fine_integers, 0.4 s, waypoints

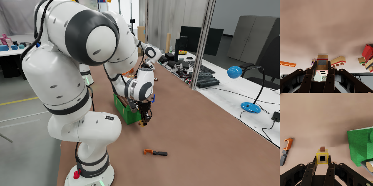R 308 -346 99, 0 0 -100, 2 100 0, 32. L 489 323 87, -70 12 -70, -18 -98 0, 32. Camera 53 -936 716, 30 79 -53, 93 -36 0
30771,-34567,9943,-385,-31367,-42,3189,48869,32330,8656,-28272,2508,11810,3184

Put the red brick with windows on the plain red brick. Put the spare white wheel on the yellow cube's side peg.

30998,-34682,10353,-459,-31393,2,40,48646,32205,8950,-28302,2448,11790,0
